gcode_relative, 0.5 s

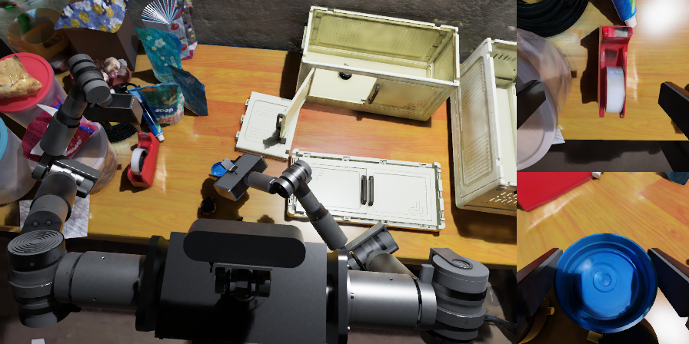R 390 122 90, 38 65 -65, 81 -58 -10, 60. L 457 408 208, -1 -1 -100, -1 -100 1, 80. Camera -45 -16 1236, 35 1 -93, 7 -100 2

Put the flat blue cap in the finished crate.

T1 G91 G1 X102.8 Y-264.1 Z23.8 A-3.4 B4.5 C-24.5 S53.9
